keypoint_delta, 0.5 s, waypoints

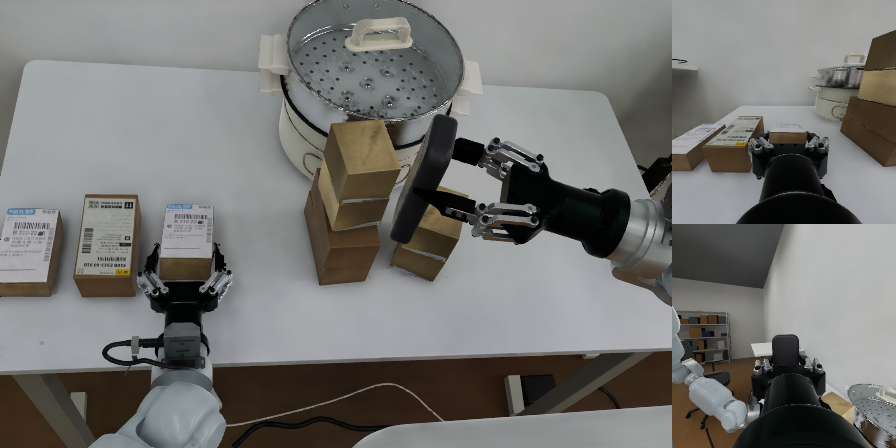R 168 479 386, -97 -1 25, 25 0 97, 62. L -90 857 493, -10 25 96, 99 -1 10, 79. Camera 915, 13 83 54, 99 -16 0

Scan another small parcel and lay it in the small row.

R500500500510500539490500461 L500525493491503499507502501
